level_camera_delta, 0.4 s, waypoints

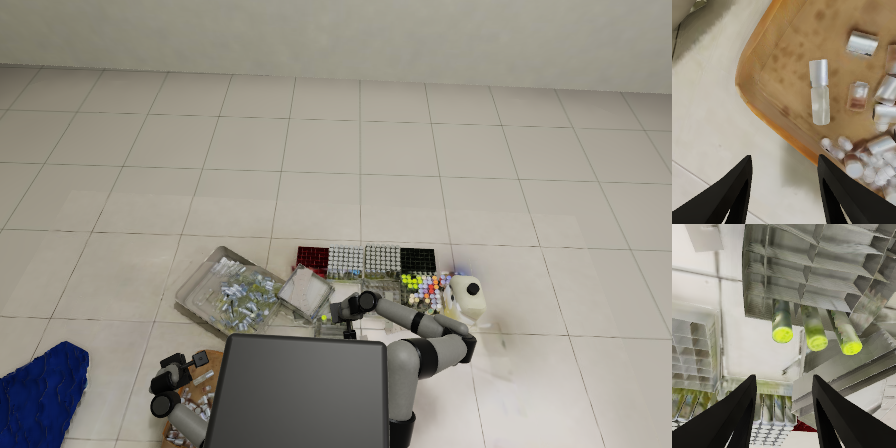R 48 1331 520, -7 97 25, -99 -2 -17, 37. L -487 1348 326, 2 96 29, 44 26 -86, 45. Camera 1471, 1 82 57, 100 -2 0

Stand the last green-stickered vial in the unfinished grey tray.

R532450494500500498523 L500500500500500500499
